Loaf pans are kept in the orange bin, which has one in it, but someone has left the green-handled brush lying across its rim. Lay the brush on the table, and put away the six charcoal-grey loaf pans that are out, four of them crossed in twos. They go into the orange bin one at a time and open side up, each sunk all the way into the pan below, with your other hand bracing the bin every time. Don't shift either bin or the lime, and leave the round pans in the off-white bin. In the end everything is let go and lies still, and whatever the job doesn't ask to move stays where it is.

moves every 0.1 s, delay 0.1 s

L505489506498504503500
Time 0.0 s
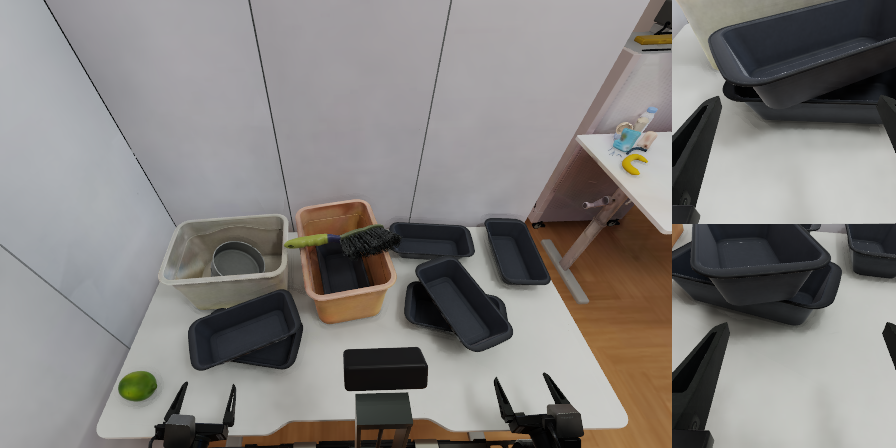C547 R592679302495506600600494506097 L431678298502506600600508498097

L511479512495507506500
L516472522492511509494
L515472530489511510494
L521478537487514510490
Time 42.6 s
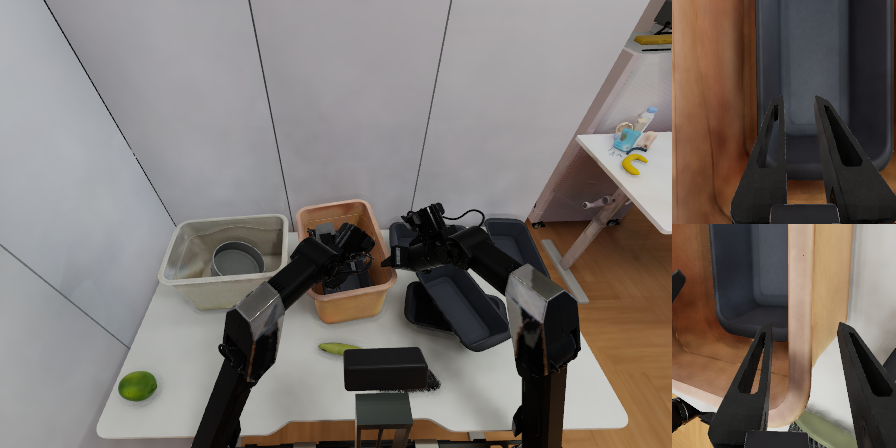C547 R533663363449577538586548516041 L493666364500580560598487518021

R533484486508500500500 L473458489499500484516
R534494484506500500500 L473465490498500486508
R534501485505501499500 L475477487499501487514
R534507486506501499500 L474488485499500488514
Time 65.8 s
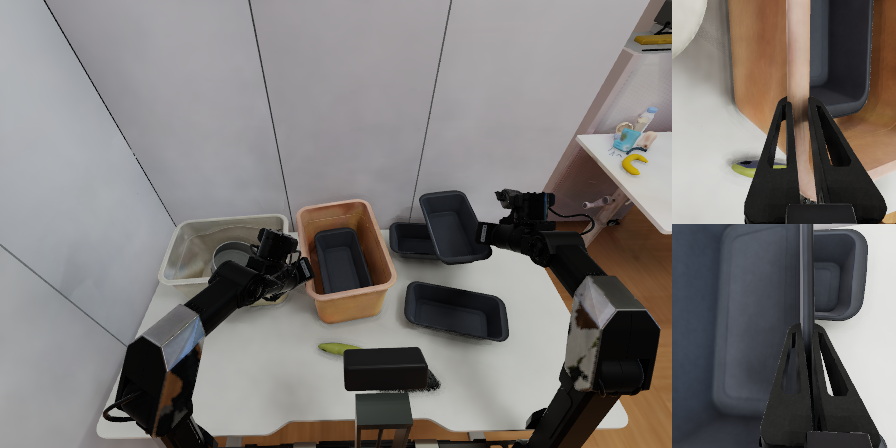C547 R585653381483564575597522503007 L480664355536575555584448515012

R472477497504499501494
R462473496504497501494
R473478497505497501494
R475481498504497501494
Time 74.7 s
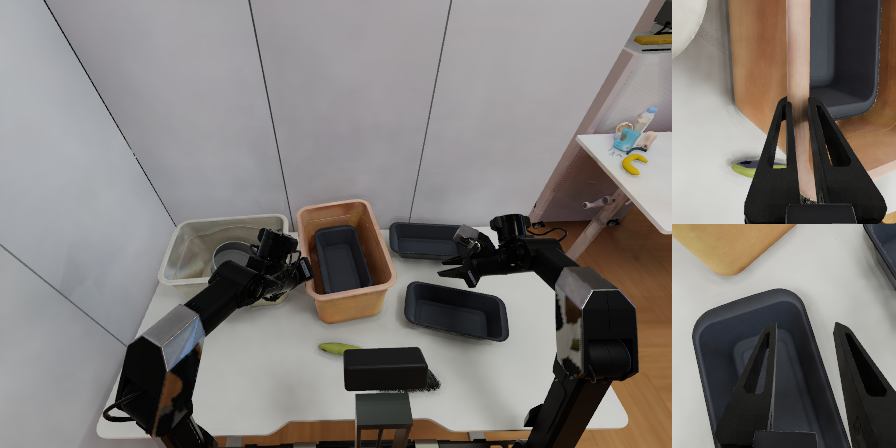C547 R567672365432564534552510585036 L480664355536575555584448515012

R527514497500491502505
R535519498499492502500
R535521499497493502500
R531518499498493502500
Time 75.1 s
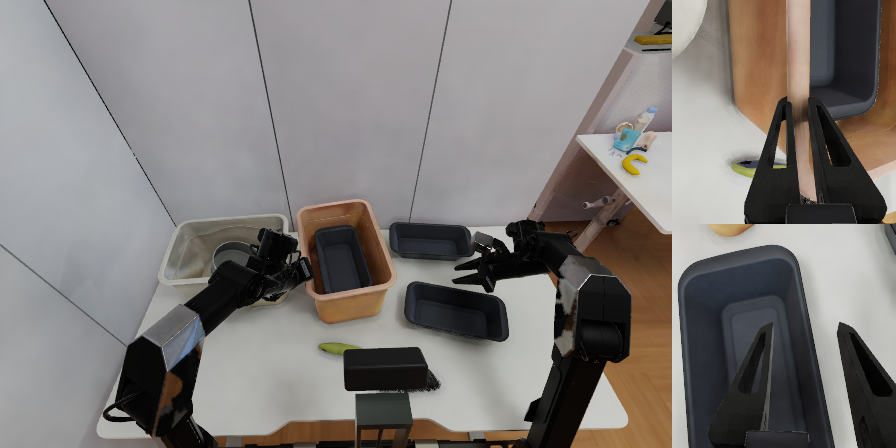C547 R576678362425562524537510592041 L480664355536575555584448515012

R527515499498495502500
R520512499498497502500
R516509500499497502500
R514507500499497502500
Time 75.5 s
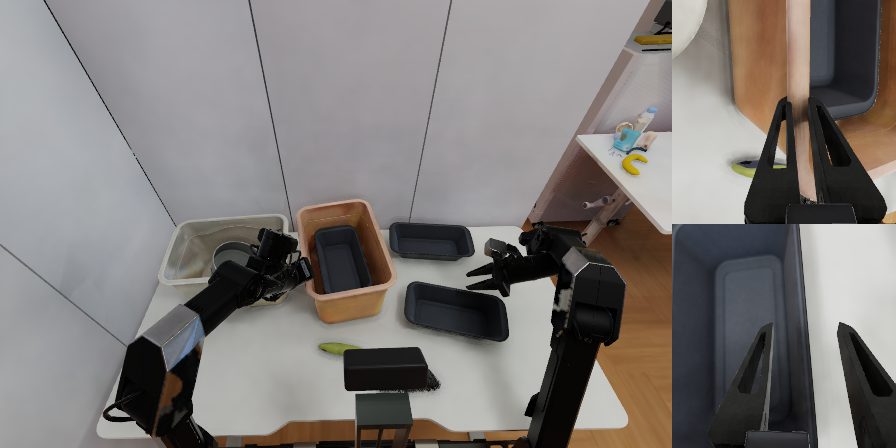C547 R584683362423561516529511595041 L480664355536575555584448515012

R513506500499498501500
R511505500499499501500
R509504500499499501500
R509504500500498500500
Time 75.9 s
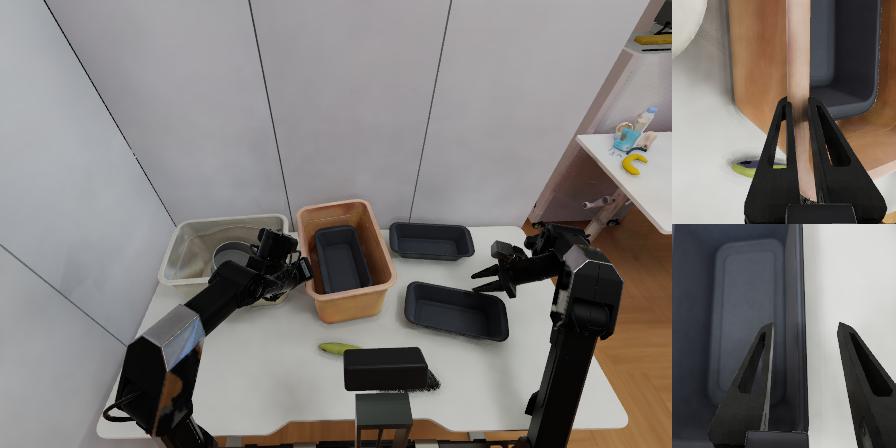C547 R588684361421560513525512596041 L480664355536575555584448515012

R509505500
R509504500499499501500
R506503499
R504503501
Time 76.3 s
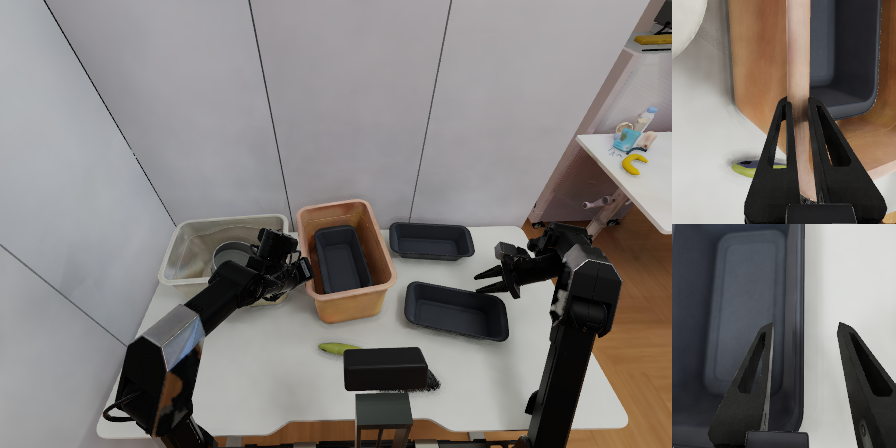C547 R590686361420559511523513597041 L480664355536575555584448515012

R502501500
R502500500
R502499500
R502499500
hold
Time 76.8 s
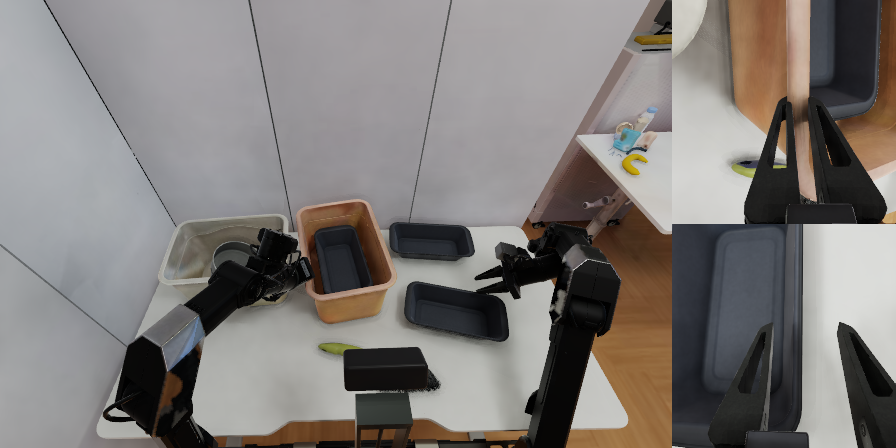C547 R590686361420559511523513596041 L480664355536575555584448515012

hold
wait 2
R497505499497500500500
R494511499494500500500
R490515499492500500492
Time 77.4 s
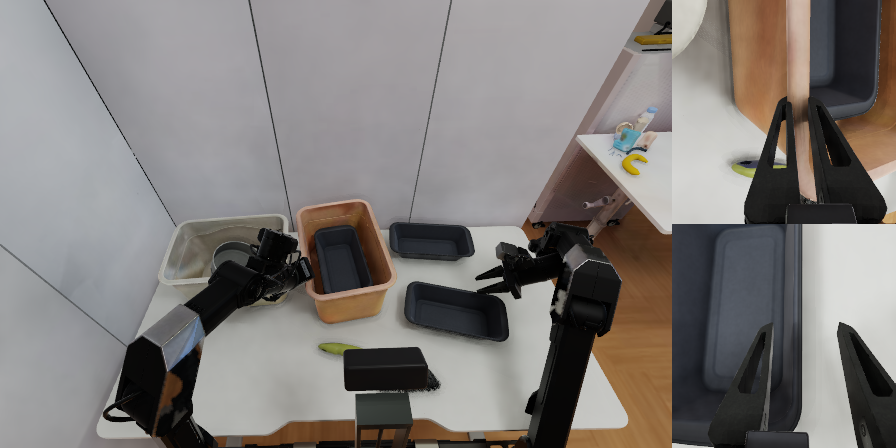C547 R590688361420560509524517595039 L480664355536575555584448515012

R489516498492499500492
R489513498493499500495
R492511499494499500500
R493509500495499500500
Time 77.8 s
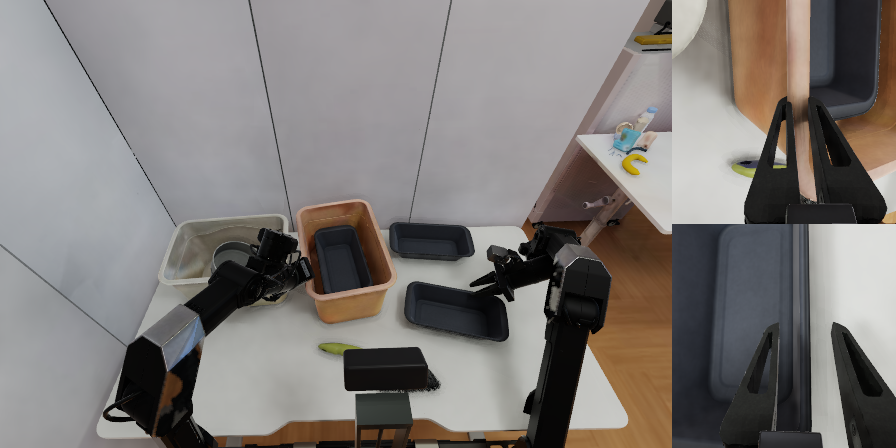C547 R587692360421561504523525594033 L480664355536575555584448515012

R494508500495500501500
R494507500496500500500
R494507499496500500500
R493507499497499500500
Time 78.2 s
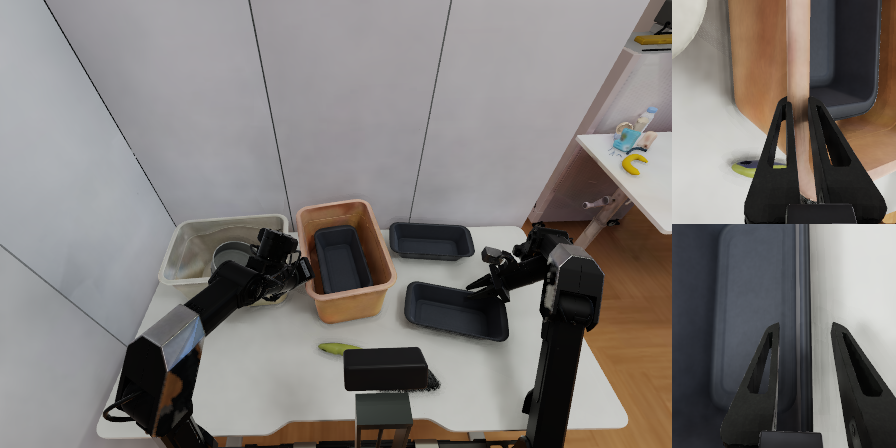C547 R585695360421561500524531592033 L480664355536575555584448515012

R495505499
R497503500499500500467
R498502500499500500467
R498501500499500500482
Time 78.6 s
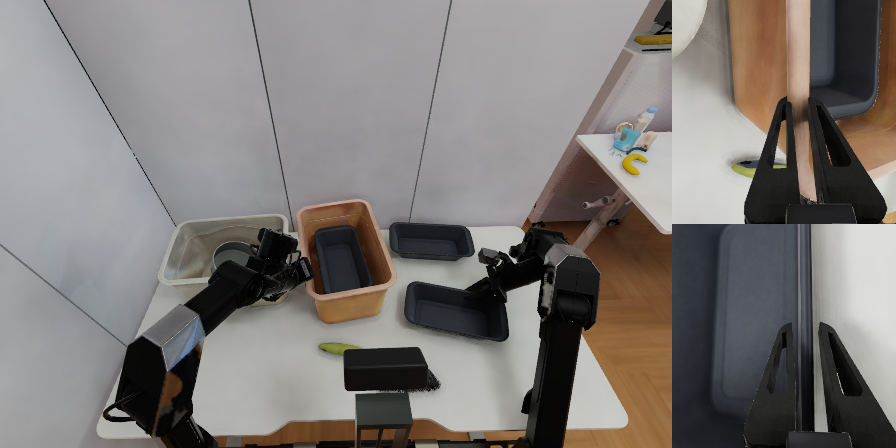C547 R585696360421561499524532592007 L480664355536575555584448515012

R498501500500499500494
R498501500500499501494
R499501500499500500494
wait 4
R501486504501504501494
R502471508501508501494
R503452512503512502494
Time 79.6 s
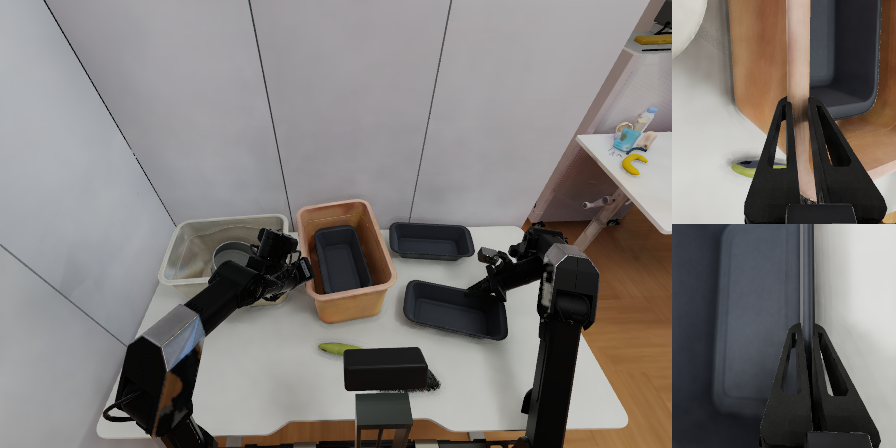C547 R585693361421561501528534590007 L480664355536575555584448515012

R503437515506515502494
R502433515506516501494
R499434514506516501494
R490436513506516502494
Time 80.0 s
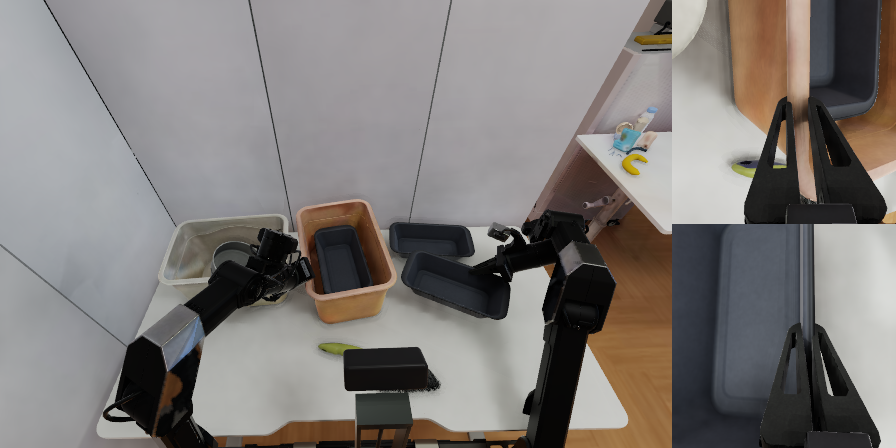C547 R585671368423560520547533582007 L480664355536575555584448515012

R483437511506516502494
R469442508506515501494
R461447506506515499494
R458459501505511499494
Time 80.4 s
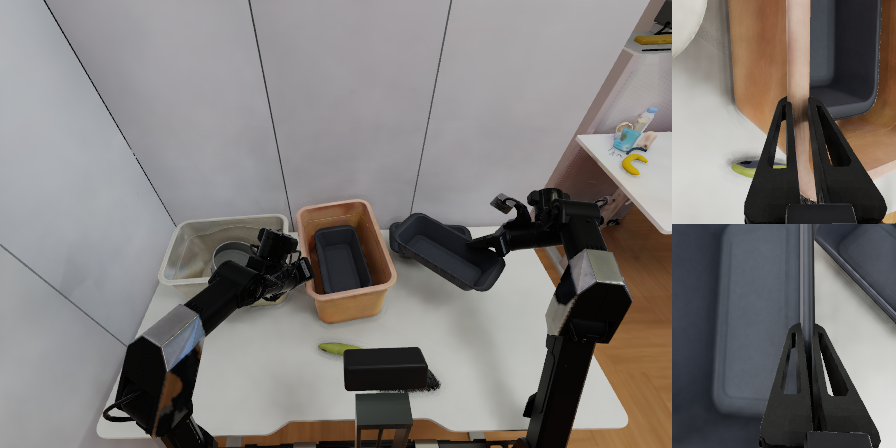C547 R573650373432559542569532565007 L480664355536575555584448515012

R461470499505507500494
R464478500503507500494
R476484499503504500494
R473485498504504500494
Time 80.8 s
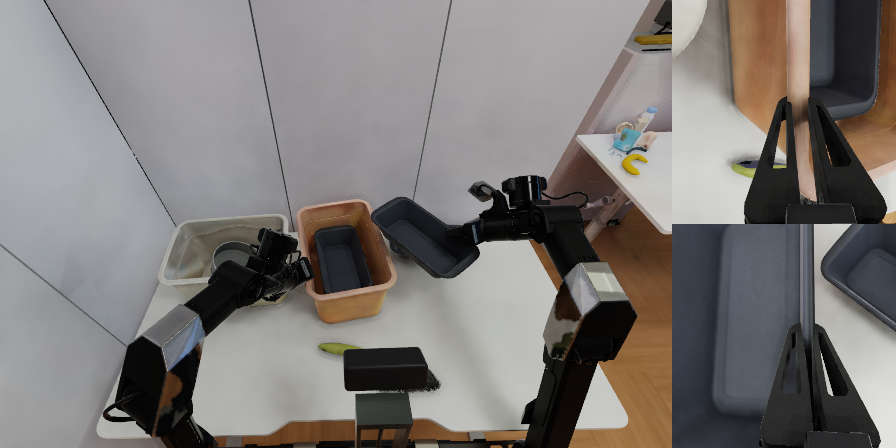C547 R562645374436559548574531560007 L480664355536575555584448515012

R470486500502508500494
R461485499503507500494
R472486498504503500494
R473488498503503500494
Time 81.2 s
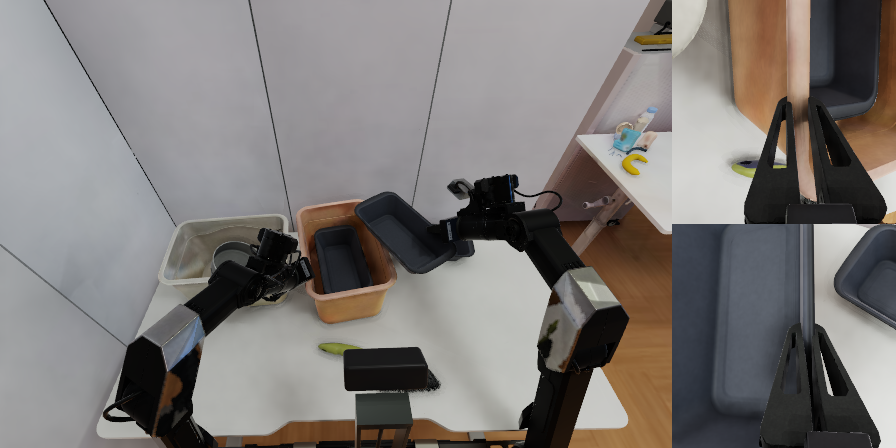C547 R550644375444561556582529550007 L480664355536575555584448515012

R470490501502508500494
R461489501503507500494
R471490499503503501494
R473494500503504500494
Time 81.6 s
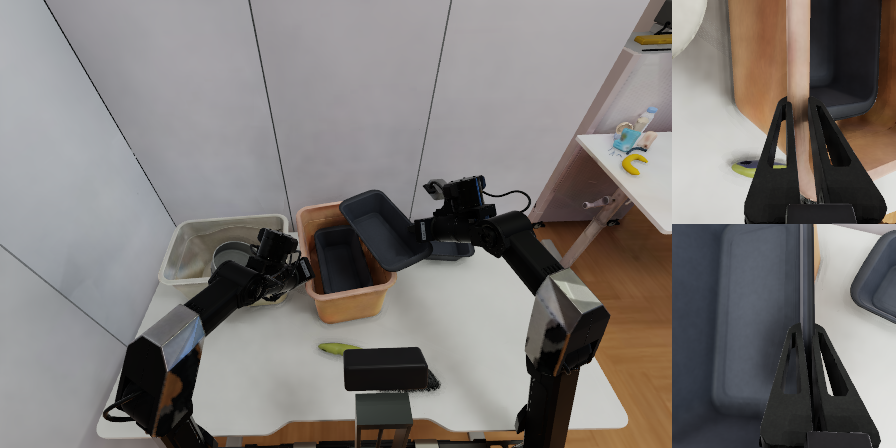C547 R539644375450562560586528543007 L480664355536575555584448515012

R473497503502507499494
R467498502502505499494
R472499501502504500494
R481499501502504500494
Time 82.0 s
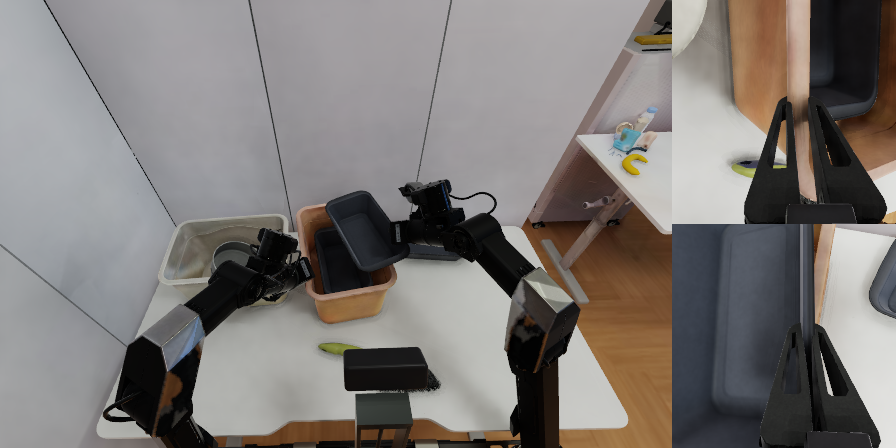C547 R529647376459564565591524534007 L480664355536575555584448515012

R487499501502504499494
R491499501502503500494
R492498500502502500494
R495496501
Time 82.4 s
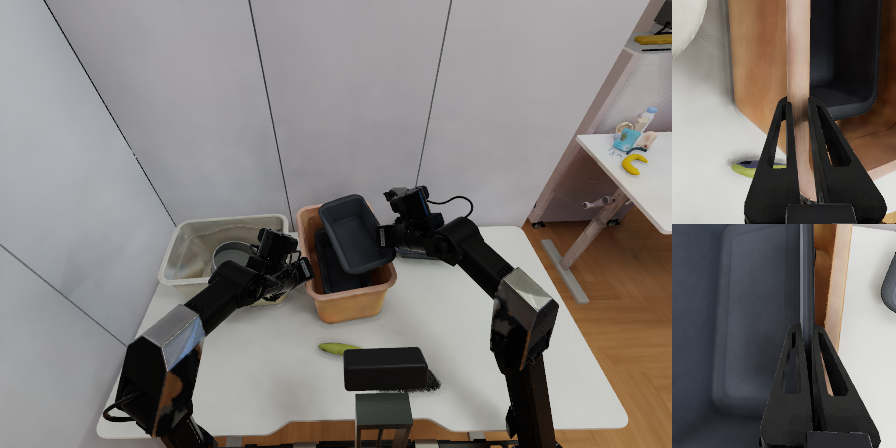C547 R525650376464565567593521529007 L480664355536575555584448515012

R495495501502502501494
R496495501502503501494
R495496501
R496495500501501501494
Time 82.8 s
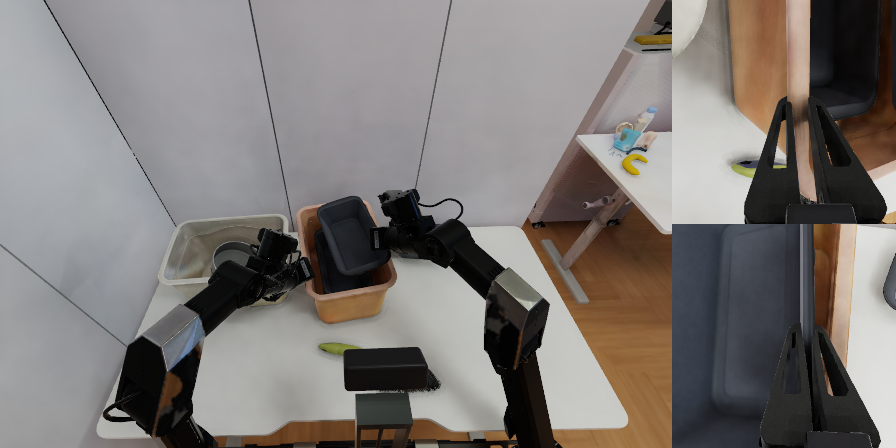C547 R523652377467566567594520527007 L480664355536575555584448515012

R498493500
R500491501
R501490500503501502494
R502490500503501502494
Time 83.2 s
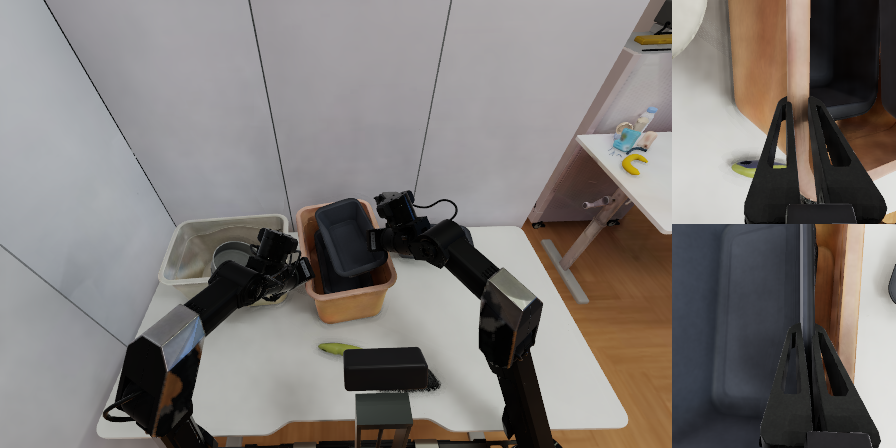C547 R522653377468566567595519526007 L480664355536575555584448515012

R502489499502500502494
R502488500502500502494
R502491501
R501496500
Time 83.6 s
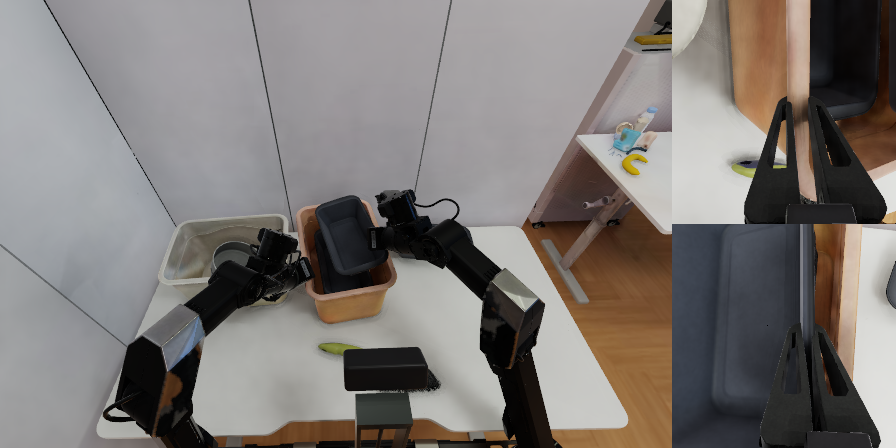C547 R522650377467565569594520526007 L480664355536575555584448515012

hold
hold
hold
hold
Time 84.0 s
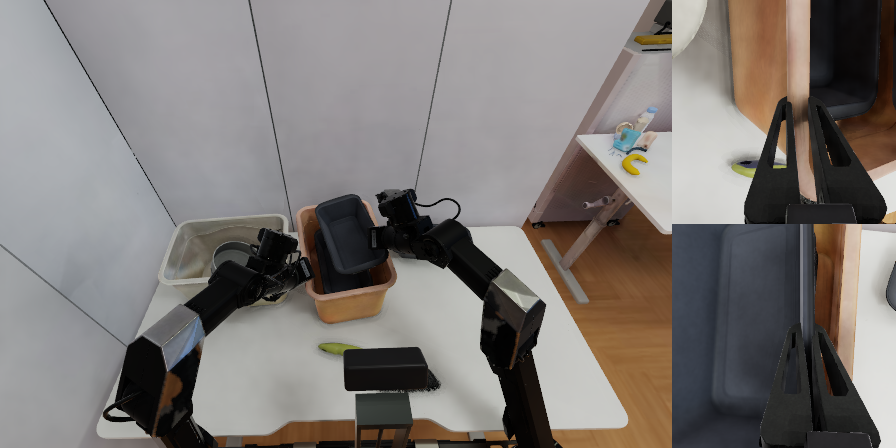C547 R522650377467565569594520526007 L480664355536575555584448515012

hold
hold
hold
R495515501499503496494
R490528502498507493494
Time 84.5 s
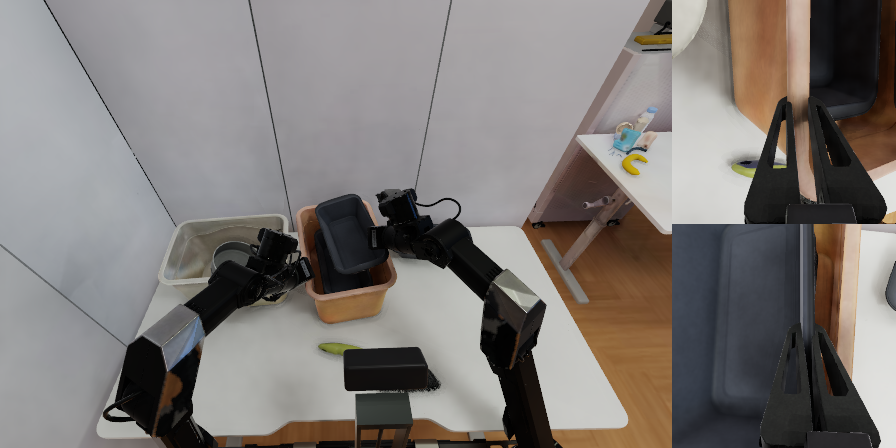C547 R523650377469565570595519524007 L480664355536575555584448515012

R488527500498504494494
R487528498498502494494
R492523499499504493494
R491519499499503494494
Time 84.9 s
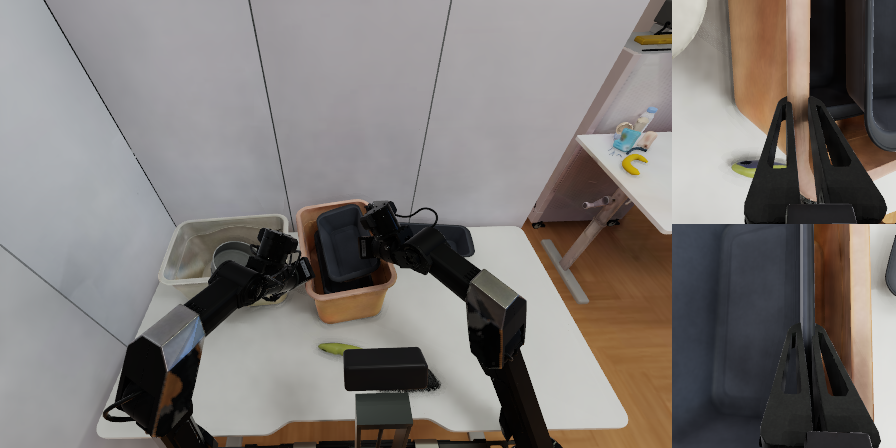C547 R519660377481568570598510517007 L480664355536575555584448515012

R491518499499502495494
R494512499499502496494
R496509499
R496508499
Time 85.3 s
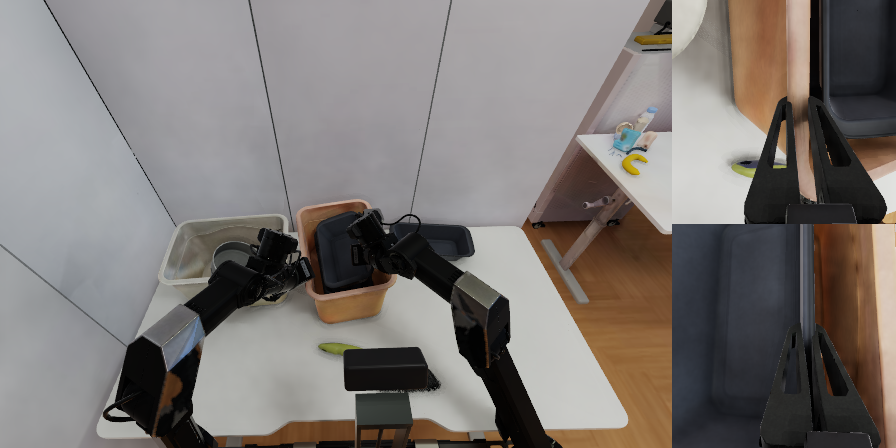C547 R517666377486570570599506515007 L480664355536575555584448515012

R497508499500501498494
R497508499
R496508499
R497509499499500498494
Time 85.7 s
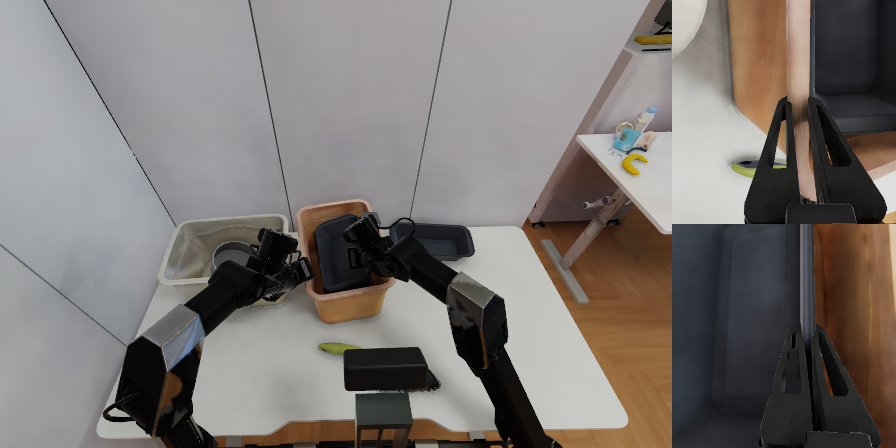C547 R516669377487570570599504514007 L480664355536575555584448515012

R498506499
R499503500500500499515
R500502500500500500515
R500502499500500499511
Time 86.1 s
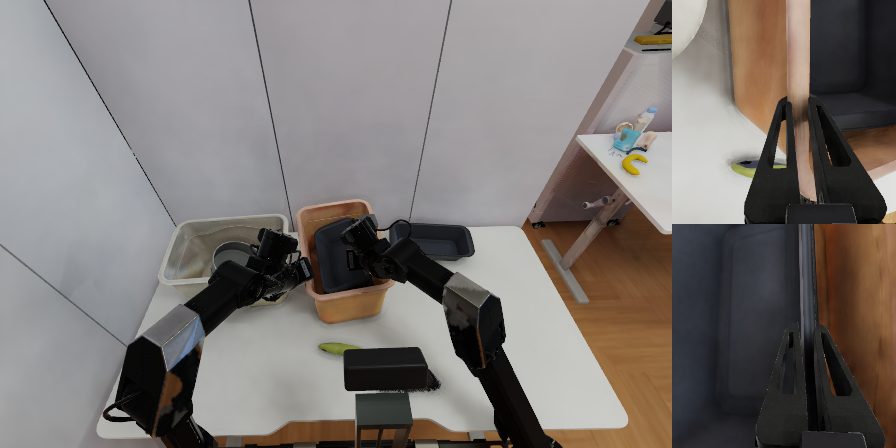C547 R515669377487570570599504514020 L480664355536575555584448515012

R500504499
R500506499
R500505499
R500503499
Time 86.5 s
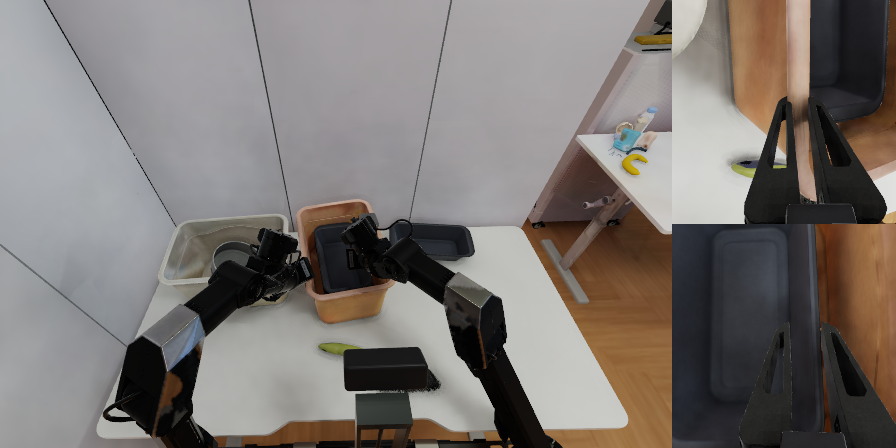C547 R515669377487570570599504514021 L480664355536575555584448515012

R500502499
hold
hold
hold
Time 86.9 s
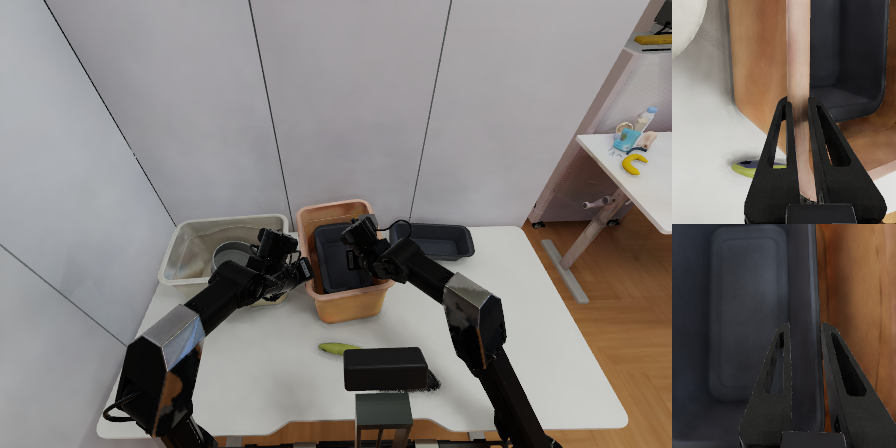C547 R515669376488570570599504512021 L480664355536575555584448515012

hold
R502491494500504504500
R504483488500508508500
R507473482500511511500
R510468480500513513500
R514470482500514514500
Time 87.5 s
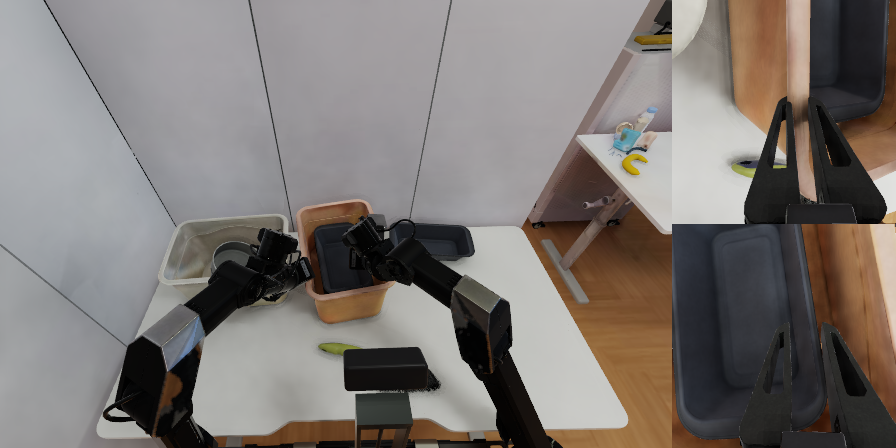C547 R518663371490570570599517497021 L480664355536575555584448515012

R517473485500514513500
R521480491499515512500
R524487495498515511500
R526494501497516510500
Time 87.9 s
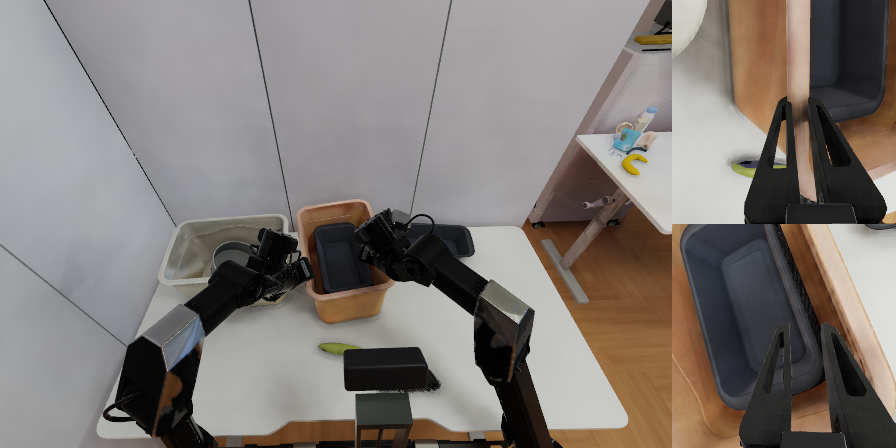C547 R526655366493571570590535473021 L480664355536575555584448515012

R528499506496517510500
R526504510496516510505
R524509512496516510505
R523514513496517510506
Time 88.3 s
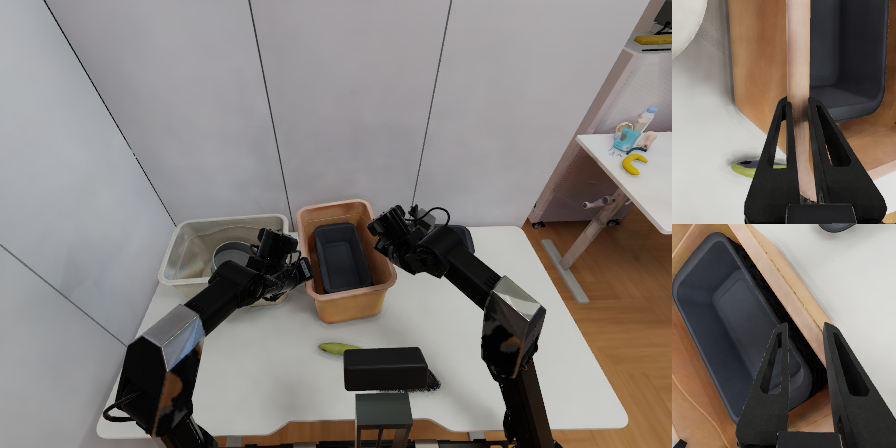C547 R535656369498573568577544454025 L480664355536575555584448515012

R521517514496517509500
R518520515495517509506
R517521517495516510505
R517523518496516510506
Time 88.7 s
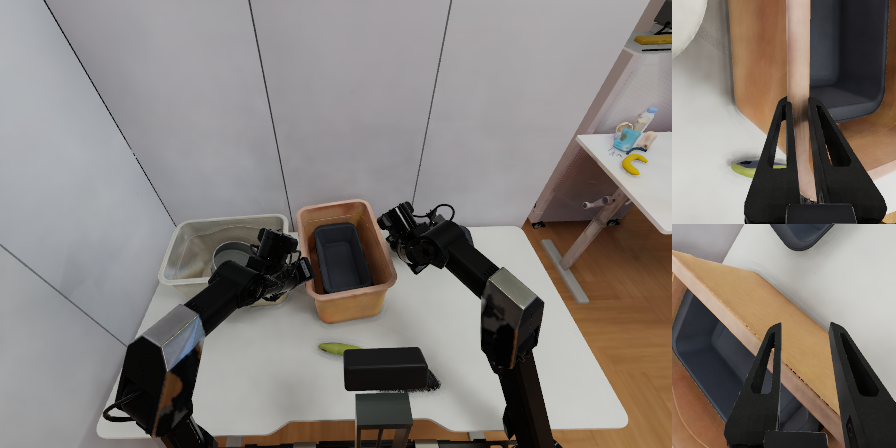C547 R541663374504578562557549435033 L480664355536575555584448515012

R517522518497517510500
R516524517496517510505
R515526518496516510500
R516526519497516510500
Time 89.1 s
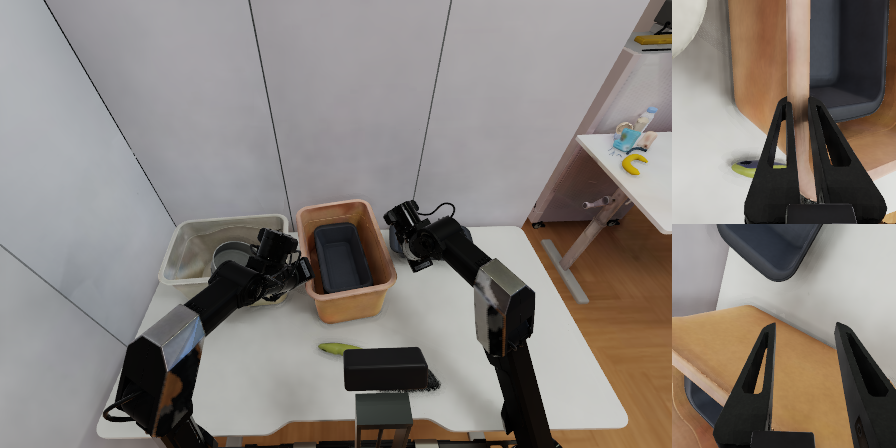C547 R548674381507582556529552420039 L480664355536575555584448515012

R516524518498516511500
R511516512498510507500
R510515510498508505500
R509514510499509506500
